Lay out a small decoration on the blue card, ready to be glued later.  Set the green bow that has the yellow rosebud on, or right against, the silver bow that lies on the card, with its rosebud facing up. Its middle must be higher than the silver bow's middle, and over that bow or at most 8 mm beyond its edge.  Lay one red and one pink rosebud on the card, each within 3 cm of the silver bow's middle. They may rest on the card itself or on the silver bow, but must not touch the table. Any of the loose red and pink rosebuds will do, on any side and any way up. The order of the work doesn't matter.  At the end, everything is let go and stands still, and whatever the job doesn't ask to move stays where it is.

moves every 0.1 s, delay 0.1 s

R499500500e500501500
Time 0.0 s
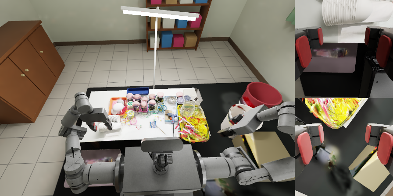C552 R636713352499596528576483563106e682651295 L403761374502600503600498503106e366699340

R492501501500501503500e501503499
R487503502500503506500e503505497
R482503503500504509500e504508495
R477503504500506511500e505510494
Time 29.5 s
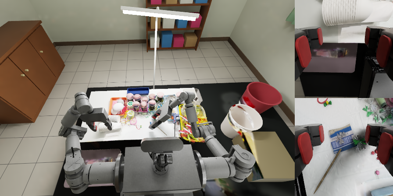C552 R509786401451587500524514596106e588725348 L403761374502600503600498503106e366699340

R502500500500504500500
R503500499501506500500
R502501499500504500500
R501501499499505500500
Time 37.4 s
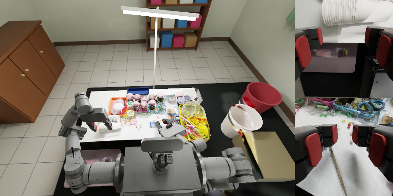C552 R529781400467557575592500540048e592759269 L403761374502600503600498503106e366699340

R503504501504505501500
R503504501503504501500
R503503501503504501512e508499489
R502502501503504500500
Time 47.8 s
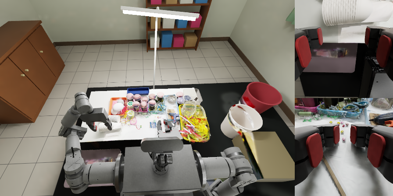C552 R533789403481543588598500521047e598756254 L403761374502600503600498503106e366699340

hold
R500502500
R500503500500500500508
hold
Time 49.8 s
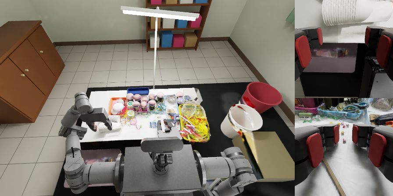C552 R532789404481542589598500521043e599756255 L403761374502600503600498503106e366699340

R500502500
R500501501
R500500502500499499500
hold
R500501501
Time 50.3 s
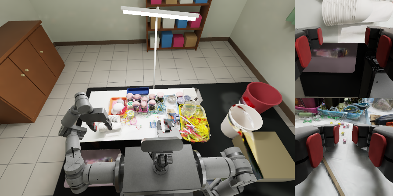C552 R532789404480542589598499522042e599757255 L403761374502600503600498503106e366699340

R501503500500500500460
R500503500500500500460
R500502500
R500501500
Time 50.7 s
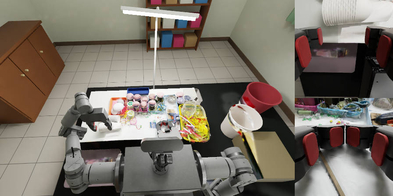C552 R532790404480542588598499522001e600757255 L403761374502600503600498503106e366699340

hold
hold
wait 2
R500496501
R500492500
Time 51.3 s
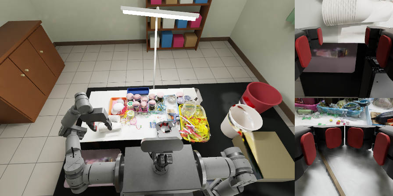C552 R532790404481542588598499522001e599757255 L403761374502600503600498503106e366699340

R500485500
R499480500
R499488500
R500497500
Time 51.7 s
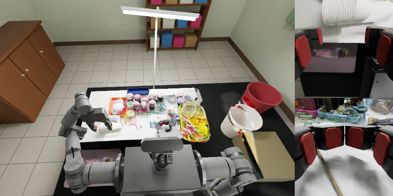C552 R532784404481542589598499522001e598757256 L403761374502600503600498503106e366699340

hold
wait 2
R497497505495499501500
R495494510490499501500
R494493510489499501500
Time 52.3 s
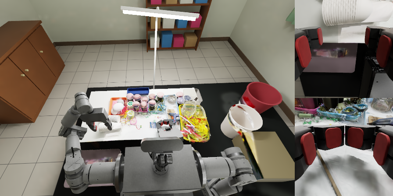C552 R533784406481549585598500522001e593757263 L403761374502600503600498503106e366699340

R491493508489499501540
R489493508489499501540e477499552
R490493508490499502540e485499556
R491494507491499501540
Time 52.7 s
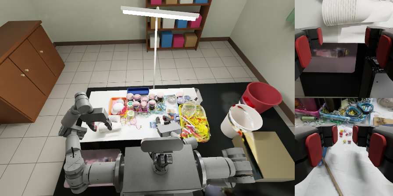C552 R528781410478561576597505523034e581756280 L403761374502600503600498503106e366699340

R490494505491499501540
R491495504492499501532e491491545
R491496504493499501539e501493546
R496497503496499500507
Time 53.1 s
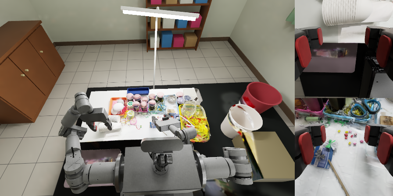C552 R525780411478570567597508524106e575753297 L403761374502600503600498503106e366699340

R497498502497499500500
R494499502495500500500e503493530
R493499502495500500500e507492536
R494498503496499500500
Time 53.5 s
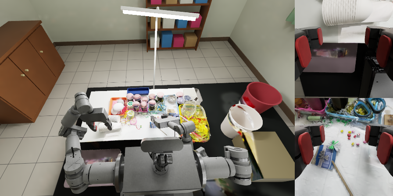C552 R522778412476574563596510524106e575750308 L403761374502600503600498503106e366699340

R495499502495499501500
R495498501496500501500e506492524
R495498501497500500500e511493526
R498499501
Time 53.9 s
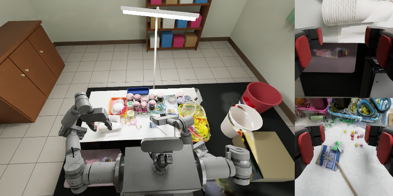C552 R519779412476578557596512524106e576746318 L403761374502600503600498503106e366699340

R499500501498500500500
R498502501497500500500e510495518
R498502501497499500500e514495521
R498501502
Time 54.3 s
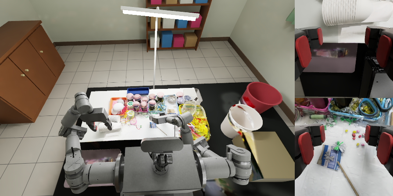C552 R519779413476580555596512524106e579744324 L403761374502600503600498503106e366699340

R498501501498500501500
R498501500e509494515
R498501501498500500500e512493517
R499502501497499500500
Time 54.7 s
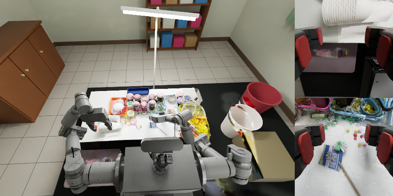C552 R518780413475582552596514524106e581743329 L403761374502600503600498503106e366699340

R498501501
R498501501498500500500
R498501500e506493512
R498501501498500500500e509493513
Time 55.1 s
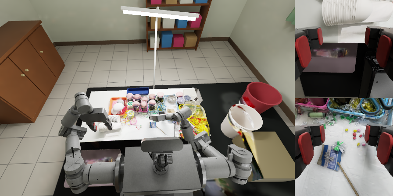C552 R518781413475583550596514524106e582740332 L403761374502600503600498503106e366699340

R497501500
R499501501498500500500
hold
hold
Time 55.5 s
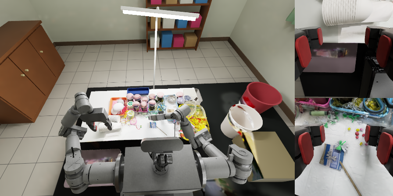C552 R518782414476585547596515523106e584738335 L403761374502600503600498503106e366699340

Re504499504
Re504499504
hold
hold
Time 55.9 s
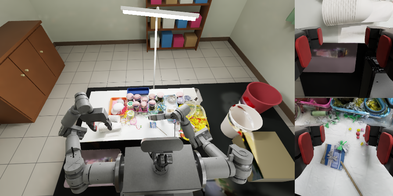C552 R517781413475585547596515524106e584738336 L403761374502600503600498503106e366699340

hold
R500505500
R501510499
R501509499
R500507499
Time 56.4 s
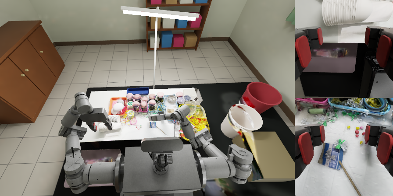C552 R518785413476585547596515523106e585739335 L403761374502600503600498503106e366699340

R500504499e507500503
R500503498e508499505
R500502497
R500501496499502500500
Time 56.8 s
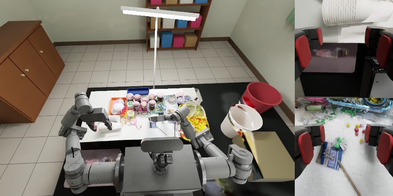C552 R518786412476585547596515523106e587740336 L403761374502600503600498503106e366699340

R500500495
R500499494
R500500493
R500501493
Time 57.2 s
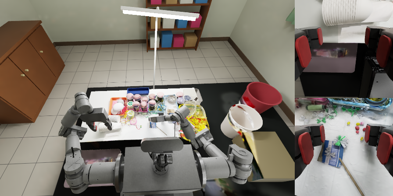C552 R518786410476585547596515522106e587740335 L403761374502600503600498503106e366699340

R501500493
R501500493e507501502
R500500493e508501503
R500500494
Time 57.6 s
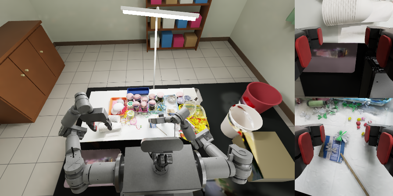C552 R518786407476585547596515522106e587741335 L403761374502600503600498503106e366699340

R500500495
R500501495
R501498498
R500494501
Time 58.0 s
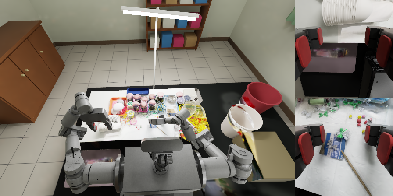C552 R518786405476585547597515522106e588741335 L403761374502600503600498503106e366699340

R500488501500499500500
R500484501501498500500
R505487499507499500460
R510492497512500500460e519518489
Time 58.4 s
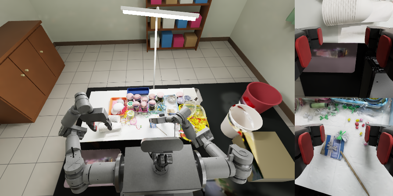C552 R518779406475582551596514524066e589741336 L403761374502600503600498503106e366699340

R510496496511500500478e520517489
R511499496512501500489
R512500496513501500520
R512501496511500499500
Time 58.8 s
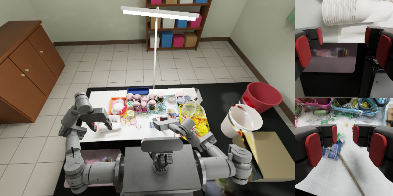C552 R523778403475572565596511526037e598749329 L403761374502600503600498503106e366699340

R511504496510501499505
R509505496510501500512
R509505497510500500500
R508505498509500500500
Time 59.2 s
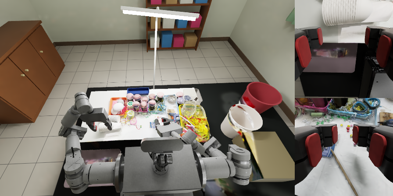C552 R527780402475561575596507526032e607755322 L403761374502600503600498503106e366699340

R506505498507500500509
R503503499504500500509
hold
hold
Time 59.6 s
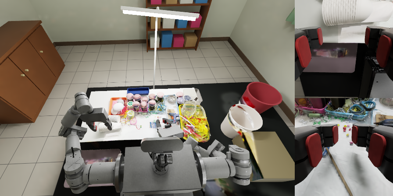C552 R529781402475556579596505527029e614758317 L403761374502600503600498503106e366699340

R500501499500500500508
R500501499500500500505
hold
hold
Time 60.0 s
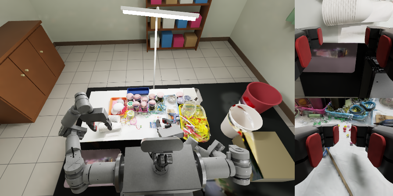C552 R529781402475556579596505526030e614758317 L403761374502600503600498503106e366699340

R500500500500500500512
hold
hold
R500500500500500500506
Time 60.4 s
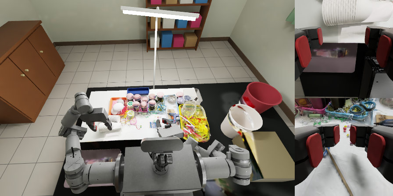C552 R529781402475556579596506527032e614758317 L403761374502600503600498503106e366699340

R500500500500500500511
hold
hold
R500500500500500500509
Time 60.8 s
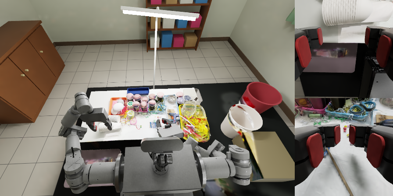C552 R529781402475556579596506527039e614758317 L403761374502600503600498503106e366699340

R500500500500500500508
hold
hold
R500500500500500500509
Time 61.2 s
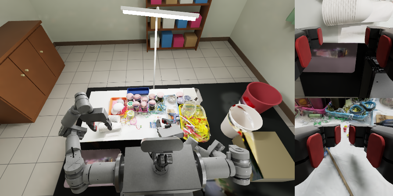C552 R529781402475556579596506527044e614758317 L403761374502600503600498503106e366699340

R500500500500500500505
hold
R500500500500500500505
R500500500500500500512
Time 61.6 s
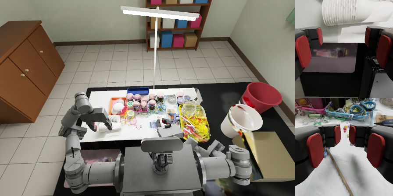C552 R529781402475556579596506527048e614758317 L403761374502600503600498503106e366699340

hold
hold
R500500500500500500507
R500500500500500500509
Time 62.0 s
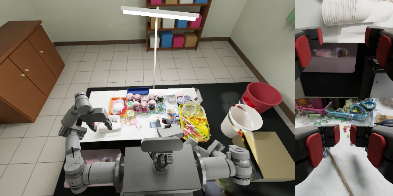C552 R529781402475556579596506527048e614758317 L403761374502600503600498503106e366699340

hold
hold
R500500500500500500510
R500500500500500500508
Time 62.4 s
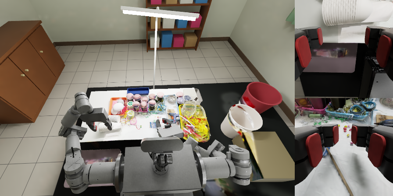C552 R529781402475556579596506527048e614758317 L403761374502600503600498503106e366699340

hold
hold
R500500500500500500508
hold
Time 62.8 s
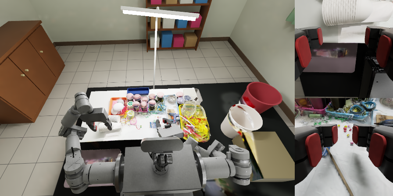C552 R529781402475556579596506527048e614758317 L403761374502600503600498503106e366699340

hold
hold
R500500500500500500512
hold
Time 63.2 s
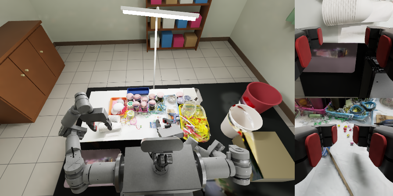C552 R529781402475556579596506527047e614758317 L403761374502600503600498503106e366699340

hold
R499500500500500500507
R499500500500500500509
hold
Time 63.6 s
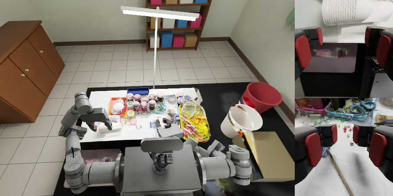C552 R529781402475556579596506527045e614758317 L403761374502600503600498503106e366699340

hold
R500500500500500500510
R500500500500500500508
hold
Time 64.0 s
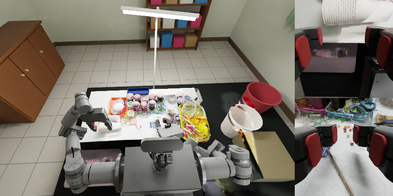C552 R529781402475556579596506527041e614758317 L403761374502600503600498503106e366699340

hold
R500500500500500500510
hold
hold
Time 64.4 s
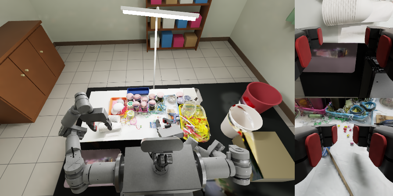C552 R529781402475556579596506527037e614758317 L403761374502600503600498503106e366699340

R500500500500500500505
R500500500500500500512
hold
hold
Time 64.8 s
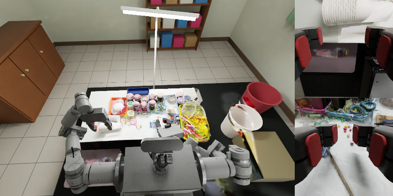C552 R529781402475556579596506527032e614758317 L403761374502600503600498503106e366699340

R500500500500500500509
R500500500500500500509
hold
hold
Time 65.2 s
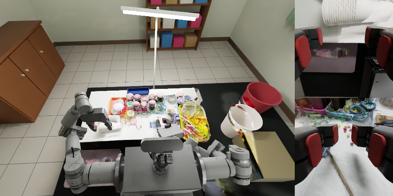C552 R529781402475556579596506527029e614758317 L403761374502600503600498503106e366699340

R500500500500500500510
hold
hold
R500500500500500500505
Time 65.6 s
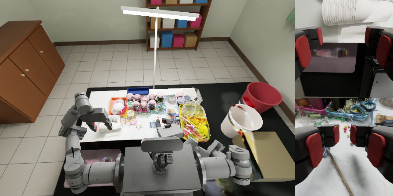C552 R529781402475556579596506527031e614758317 L403761374502600503600498503106e366699340

R500500500500500500512
hold
hold
R500500500500500500508
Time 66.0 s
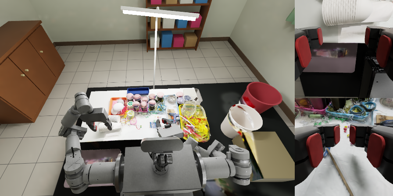C552 R528781402475556579596506527036e614758317 L403761374502600503600498503106e366699340

R500500500500500500509
hold
hold
R500500500500500500510
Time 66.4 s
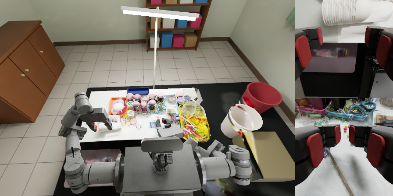C552 R528781402475556579596506527041e614758317 L403761374502600503600498503106e366699340

R500500500500500500507
hold
hold
R500500500500500500510
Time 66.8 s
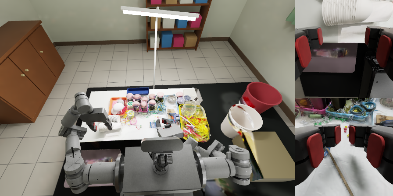C552 R528781402475556579596506527046e614758317 L403761374502600503600498503106e366699340

hold
hold
R500500500500500500505
R500500500500500500512
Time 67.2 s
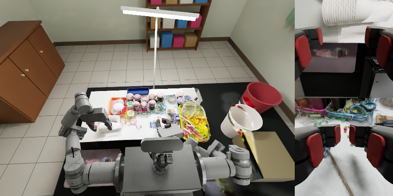C552 R528781402475556579596506527048e614758317 L403761374502600503600498503106e366699340

hold
hold
R500500500500500500508
R500500500500500500509
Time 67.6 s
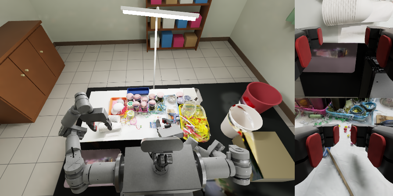C552 R528781402475556579596506527048e614758317 L403761374502600503600498503106e366699340

hold
hold
R500500500500500500509
R500500500500500500505
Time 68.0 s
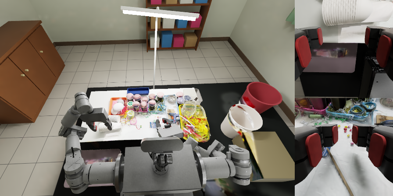C552 R528781402475555579596506527048e614758317 L403761374502600503600498503106e366699340

hold
hold
R500500500500500500511
hold
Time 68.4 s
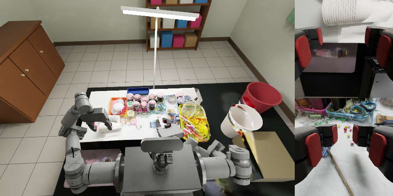C552 R528781402475555579596506527047e614758317 L403761374502600503600498503106e366699340

hold
R500500500500500500505
R500500500500500500511
hold
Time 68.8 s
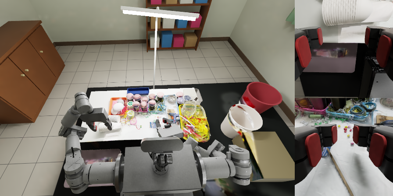C552 R528781402475555579596506527046e614758317 L403761374502600503600498503106e366699340

hold
R500500500500500500509
R500500500500500500509
hold
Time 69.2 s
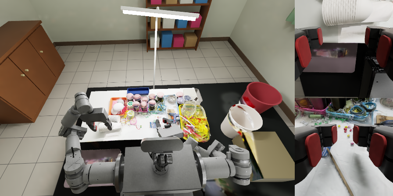C552 R528781402475555579596506527043e614758317 L403761374502600503600498503106e366699340

hold
R500500500500500500509
R500500500500500500506
hold
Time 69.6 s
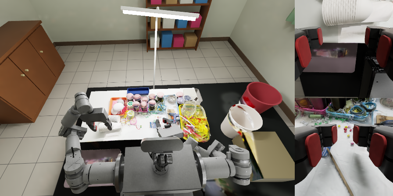C552 R528781402475555579596506527040e614758317 L403761374502600503600498503106e366699340

hold
R500500500500500500513
hold
hold
